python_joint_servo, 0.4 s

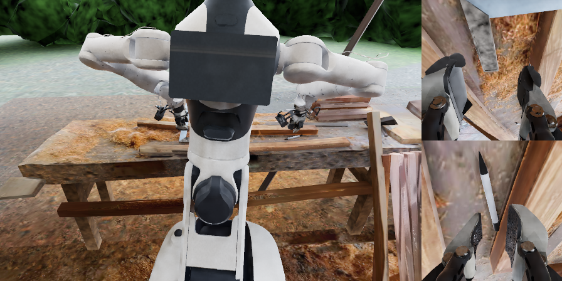R joints -31 -20 9 -98 -91 -50 19, 387 -352 57, 20 8 -98, 91 34 22, 23. L joints 9 -22 28 -130 -114 9 47, 285 218 111, 32 -14 -94, 94 -9 34, 46. Camera -846 -46 730, 84 10 -53, 11 -99 0
right.servo_j([-0.539, -0.354, 0.150, -1.707, -1.584, -0.873, 0.329])
right.gripper.move(0.023)
left.servo_j([0.153, -0.382, 0.488, -2.277, -1.988, 0.159, 0.827])
left.gripper.move(0.046)

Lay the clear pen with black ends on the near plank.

right.servo_j([-0.513, -0.398, 0.057, -1.653, -1.587, -0.815, 0.331])
